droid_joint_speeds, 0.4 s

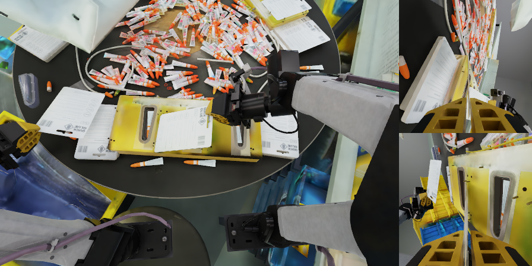R joints -5 90 46 -33 -60 14, 282 -46 122, 17 86 -48, -9 -47 -88, 4. L joints 65 125 81 -88 64 44, 258 372 120, 68 -64 -34, 26 -23 94, 2. Camera 49 15 568, 37 -6 -93, -7 -100 3

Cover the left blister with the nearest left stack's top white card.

[-0.01, -0.02, -0.02, 0.02, -0.07, 0.02, 0.80, 0.00, 0.00, 0.00, 0.00, 0.00, 0.00, 1.00]
